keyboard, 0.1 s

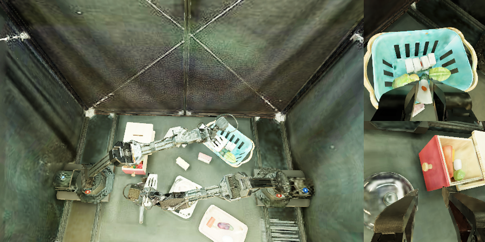R -193 1122 203, -59 65 49, 22 -45 86, 34. L 189 1052 398, 55 81 21, 57 -18 -80, 15. Camera 1259, 0 90 43, 100 0 0

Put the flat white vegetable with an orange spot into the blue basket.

R> x1 L> d3 f7 x15
